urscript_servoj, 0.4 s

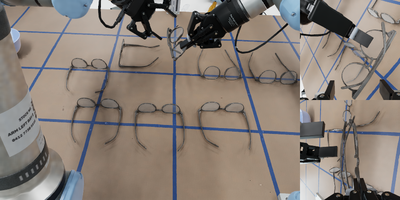R joints 93 -82 119 -131 -42 -1, 463 -15 181, -1 74 -67, 9 -67 -74, 4. L joints -91 -100 -117 -39 43 -221, 525 38 201, 15 -73 -66, -51 52 -69, 70. Camera -134 47 572, 69 4 -72, 6 -100 1
servoj([1.6244, -1.4259, 2.0821, -2.2841, -0.7413, -0.0189]) # right
rq_move(244) # right
servoj([-1.5818, -1.7454, -2.0495, -0.6879, 0.7529, -3.8520]) # left
rq_move(52) # left

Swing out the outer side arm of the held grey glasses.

rq_move(255) # right
servoj([-1.5458, -1.6218, -2.1653, -0.7501, 0.7520, -3.3010]) # left
rq_move(197) # left
